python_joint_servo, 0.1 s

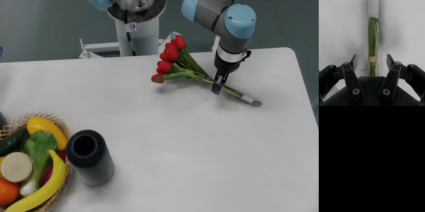R joints 166 -104 -122 -44 89 -13, 427 -245 33, 0 0 -100, -1 -100 0, 65. Camera 486 -846 971, -19 42 -89, 91 42 0
arm.servo_j([2.899, -1.811, -2.127, -0.773, 1.558, -0.230])
arm.gripper.move(0.065)

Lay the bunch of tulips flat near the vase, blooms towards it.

arm.servo_j([2.892, -1.848, -2.137, -0.725, 1.558, -0.237])
arm.gripper.move(0.041)
